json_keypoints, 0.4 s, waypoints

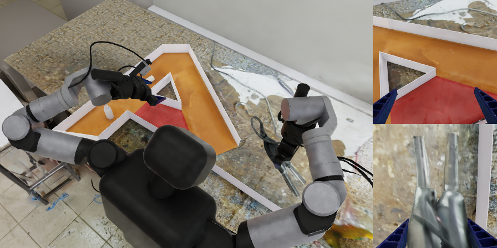R 403 -228 160, -2 -13 -99, -100 2 2, 70. L 343 316 224, 79 -22 -57, -27 -96 -1, 103. Camera -174 -234 1039, 46 35 -82, 61 -79 0
{"right": {"points": [405.5, -212.1, 279.2, 447.8, -229.0, 159.5, 357.9, -227.5, 161.3]}, "left": {"points": [247.8, 342.7, 292.4, 326.1, 257.0, 223.6, 359.7, 375.7, 224.5]}}

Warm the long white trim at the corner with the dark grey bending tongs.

{"right": {"points": [368.4, -171.5, 334.7, 410.8, -141.0, 218.6, 325.7, -140.7, 218.8]}}
